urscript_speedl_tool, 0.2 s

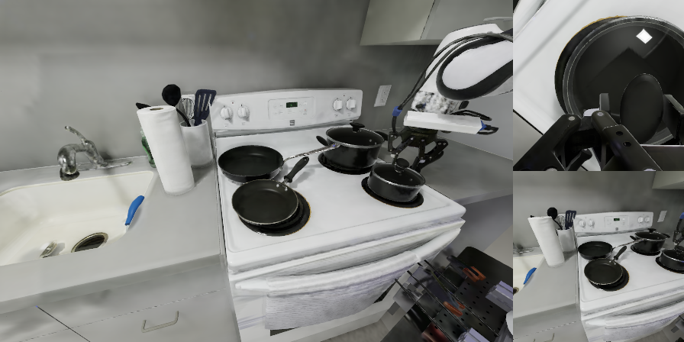R 470 296 502, 0 100 0, -85 0 53, 51. Camera 404, -1 53 85, 100 2 0

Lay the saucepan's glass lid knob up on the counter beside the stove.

speedl(in_tool([0.002, 0.001, 0.000, 0.02, -0.01, 0.00]), a=5)
rq_move(223)
